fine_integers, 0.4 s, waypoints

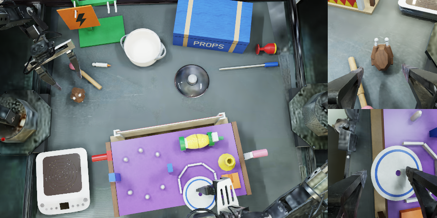R -242 -78 135, 10 56 -82, 97 13 20, 62. L 123 311 57, -73 -41 -55, -49 87 -1, 63. Camera -163 12 949, 21 1 -98, -2 -100 -1
-24161,-7813,13462,-17413,-21230,-7458,6233,12295,31051,5728,5366,-20979,3057,6289

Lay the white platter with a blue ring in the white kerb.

-24234,-7866,14208,-17380,-21210,-7471,6293,12291,31051,5721,5269,-20993,3017,6320
